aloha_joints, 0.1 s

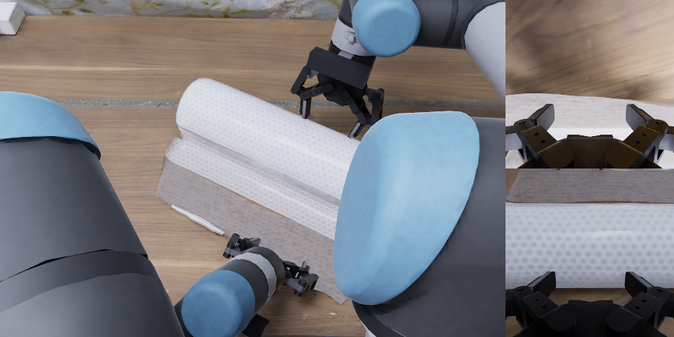R joints -184 -56 79 -95 -82 -158, 627 -130 110, -30 16 -94, 47 88 0, 85. L joints -239 -59 144 -209 -72 155, 424 -46 12, 55 -30 -78, 48 88 -1, 85. Camera 109 -3 790, 53 1 -85, 1 -100 0
[-4.171, -1.032, 2.506, -3.651, -1.252, 2.709, 1.00, -3.218, -0.981, 1.380, -1.651, -1.430, -2.749, 1.00]

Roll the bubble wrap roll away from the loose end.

[-4.171, -1.030, 2.506, -3.642, -1.254, 2.707, 1.00, -3.223, -0.974, 1.363, -1.636, -1.434, -2.753, 1.00]
